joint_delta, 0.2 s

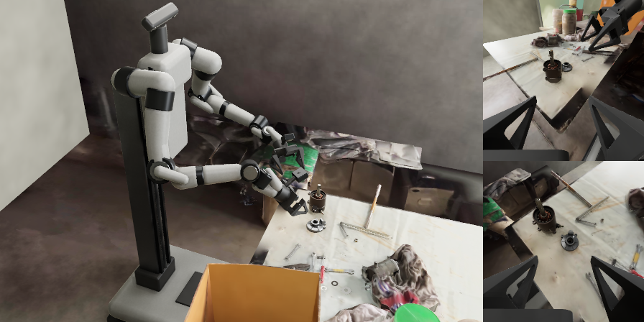R joints -7 25 -25 -105 2 45 -31, 565 -47 122, 45 54 -71, 77 -64 0, 89. L joints 27 38 4 -115 14 3 -39, 476 167 104, 66 -67 -34, -71 -70 0, 89. Torso joints 720. Base. Camera 934 -1433 1274, -32 76 -56, 92 39 0

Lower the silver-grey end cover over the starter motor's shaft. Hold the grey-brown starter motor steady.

R500500500500500500500499 B510501500
